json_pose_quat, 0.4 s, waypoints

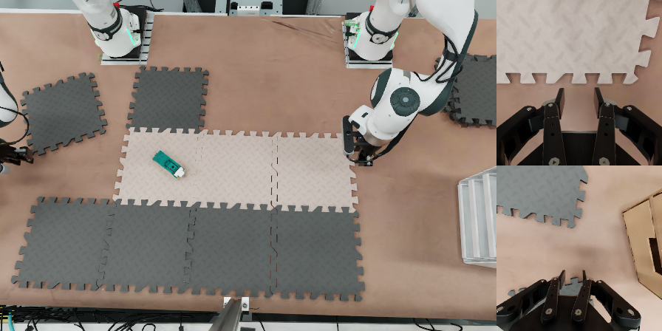R 541 -742 85, -5 -2 -100, 16 -99 1, 41. L 500 407 74, 1 2 -100, -100 1 -1, 42. Camera 872 45 1041, -32 -2 -95, -2 100 -1
{"right": {"position": [0.541, -0.742, 0.085], "rotation": [0.009, 0.997, 0.078, -0.026], "gripper": 0.041}, "left": {"position": [0.500, 0.407, 0.074], "rotation": [0.011, -0.703, 0.711, 0.001], "gripper": 0.042}}

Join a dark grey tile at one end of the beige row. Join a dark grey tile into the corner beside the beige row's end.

{"right": {"position": [0.377, -0.818, 0.110], "rotation": [0.005, 0.990, 0.138, -0.014], "gripper": 0.042}, "left": {"position": [0.500, 0.407, 0.073]}}
